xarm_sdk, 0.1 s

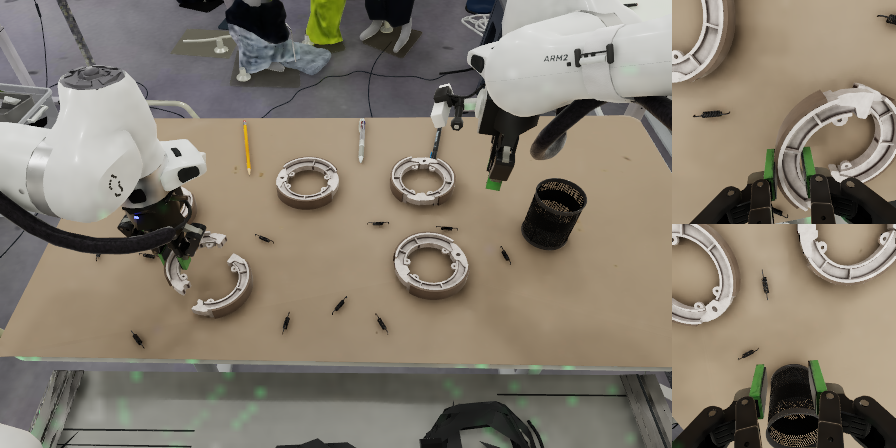R 484 -249 128, 0 0 -100, 97 -23 0, 35. L 365 276 57, 0 -1 -100, -19 -98 1, 21. Camera -124 -6 705, 66 2 -75, 1 -100 -2
right.set_servo_cartesian([483.8, -248.6, 127.8, 179.9, 0.0, 76.5])
right.set_gripper_position(366)
left.set_servo_cartesian([364.9, 276.1, 57.1, 179.6, -0.1, -10.9])
left.set_gripper_position(220)

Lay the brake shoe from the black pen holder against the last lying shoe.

right.set_servo_cartesian([481.3, -238.9, 116.8, 180.5, 0.2, 77.1])
right.set_gripper_position(312)
left.set_servo_cartesian([363.7, 275.9, 50.7, 179.6, -0.1, -10.8])
left.set_gripper_position(5)
